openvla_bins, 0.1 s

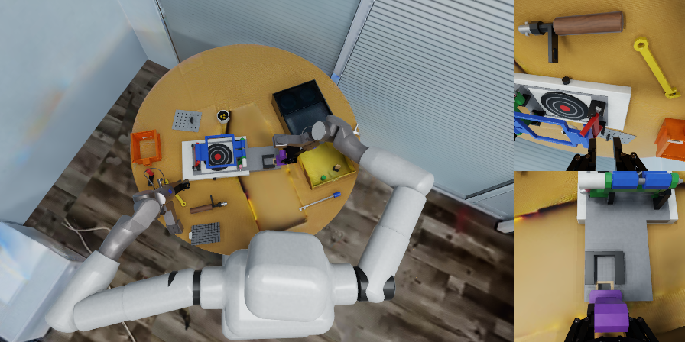R 109 -57 1242, -50 31 81, -9 -95 30, 29. L -276 41 1135, 14 -23 96, -97 15 18, 20. Camera 1227, 0 -31 -95

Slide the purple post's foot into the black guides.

127 129 131 127 128 127 0 128 128 128 128 128 128 75
